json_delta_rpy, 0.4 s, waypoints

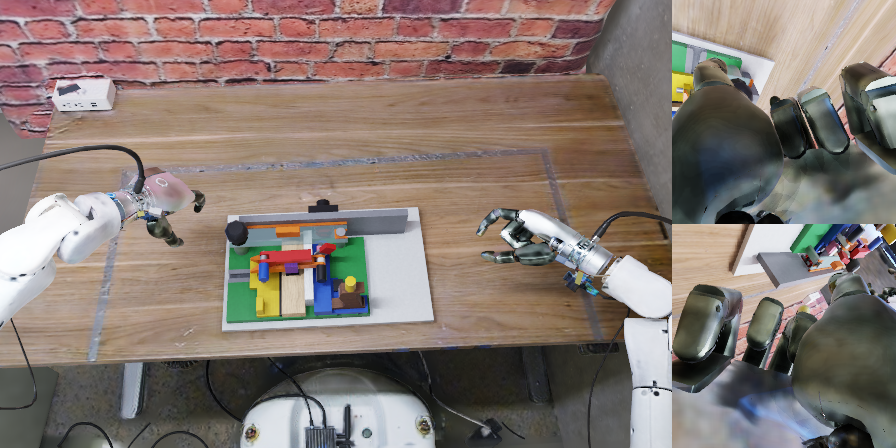R 455 -279 195, -2 97 -26, -100 -2 0, 33, tips 41 -139 240, 42 -181 241, 32 -140 150, 53 -143 142, 67 -149 120. L 520 286 201, 1 -3 -100, 93 -35 2, 63, tips -13 131 242, -13 206 239, 4 149 142, 22 154 132, 41 162 118. Camera 0 22 1123, 48 -2 -88, -5 -100 0

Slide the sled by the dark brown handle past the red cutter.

{"right": {"position": {"x": 3.0, "y": -12.1, "z": 6.7}, "rotation": {"roll": -0.1, "pitch": -0.2, "yaw": -0.2}, "grip": 0.37, "thumb": {"thumb_x": 0.2, "thumb_y": -0.8, "thumb_z": -0.3}, "index": {"index_x": 0.1, "index_y": 0.7, "index_z": -0.2}}, "left": {"position": {"x": 0.0, "y": 0.0, "z": 0.2}, "rotation": {"roll": 0.0, "pitch": 0.1, "yaw": 0.0}, "grip": 0.69, "thumb": {"thumb_x": 0.0, "thumb_y": 0.3, "thumb_z": 0.0}, "index": {"index_x": 0.2, "index_y": -0.7, "index_z": 0.0}, "ring": {"ring_x": 0.0, "ring_y": -0.1, "ring_z": 0.1}, "little": {"little_x": 0.0, "little_y": 0.1, "little_z": 0.0}}}
